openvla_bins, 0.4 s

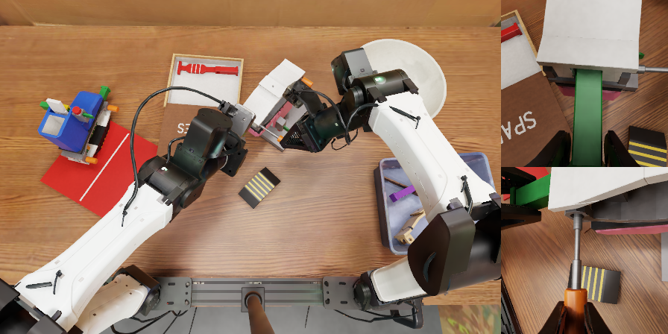R 78 -55 674, -67 26 69, 52 -50 70, 13. L -29 -62 683, 36 -36 86, 84 53 -13, 19. Camera 816, 1 -30 -95

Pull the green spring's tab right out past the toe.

129 128 127 129 128 128 0 128 128 128 128 127 128 0
